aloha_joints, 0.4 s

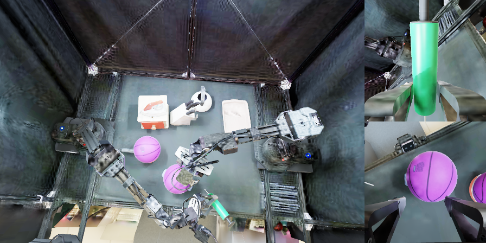R joints 14 10 -2 13 65 -52, -155 -29 200, -27 21 -94, 46 88 7, 58. L joints -38 47 -36 71 61 -32, -267 -143 178, 37 -85 -37, -60 9 -80, 24. Camera -296 0 1042, 39 1 -92, 8 -100 2
[-0.669, 0.828, -0.627, 1.236, 1.058, -0.566, 0.40, 0.239, 0.171, -0.037, 0.221, 1.141, -0.912, 0.95]

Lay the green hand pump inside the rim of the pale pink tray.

[-0.622, 0.766, -0.500, 1.355, 0.940, -0.620, 0.00, 0.296, -0.133, 0.233, 0.256, 1.021, -1.044, 0.96]
